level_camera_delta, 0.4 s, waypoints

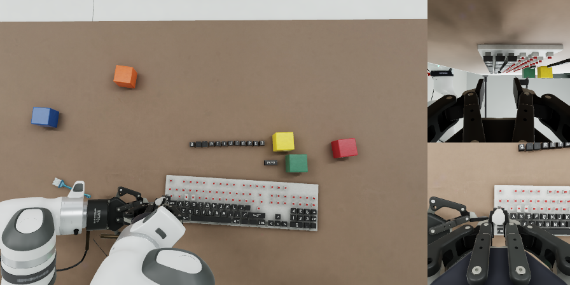R -134 725 -70, 2 94 34, 100 0 -5, 15. L -168 801 -99, 91 42 -1, 2 -1 100, 42. Camera 867, 0 99 11, 100 0 0

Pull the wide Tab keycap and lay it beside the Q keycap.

R507494498501499500485 L505492530497504482501
